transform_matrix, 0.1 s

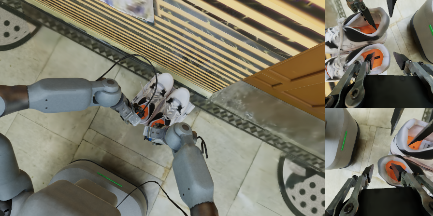R 390 -94 421, -17 31 -93, 95 31 -7, 53. L 418 -7 420, -14 -40 -91, -94 35 -1, 54. Camera 456 -110 1473, 6 3 -100, 47 -88 0
right matrix: -0.273 0.947 -0.171 0.390 0.897 0.315 0.311 -0.094 0.348 -0.068 -0.935 0.421; gripper: 0.053
left matrix: -0.325 -0.936 -0.137 0.418 -0.846 0.353 -0.401 -0.007 0.423 -0.014 -0.906 0.420; gripper: 0.054

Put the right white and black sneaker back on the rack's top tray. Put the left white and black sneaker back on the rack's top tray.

right matrix: -0.272 0.947 -0.173 0.393 0.897 0.314 0.310 -0.102 0.348 -0.071 -0.935 0.442; gripper: 0.054
left matrix: -0.325 -0.936 -0.137 0.421 -0.846 0.352 -0.400 0.003 0.423 -0.014 -0.906 0.440
